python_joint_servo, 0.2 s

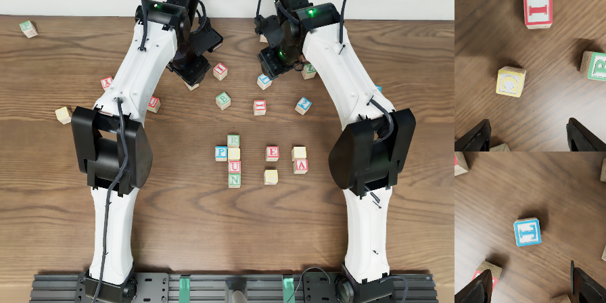R joints 15 137 130 -65 -2 -15, 520 -98 115, 28 12 -95, 51 -86 4, 54. L joints -14 137 130 -69 5 30, 503 108 110, 21 -12 -97, -70 -71 -6, 53. Camera 62 34 787, 32 -2 -95, 0 -100 2
right.servo_j([0.269, 2.391, 2.273, -1.133, -0.043, -0.257])
right.gripper.move(0.054)
left.servo_j([-0.245, 2.384, 2.265, -1.212, 0.082, 0.523])
left.gripper.move(0.053)

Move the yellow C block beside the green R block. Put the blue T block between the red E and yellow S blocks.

right.servo_j([0.249, 2.506, 2.414, -1.133, -0.079, -0.360])
left.servo_j([-0.211, 2.506, 2.436, -1.226, 0.102, 0.717])
left.gripper.move(0.054)
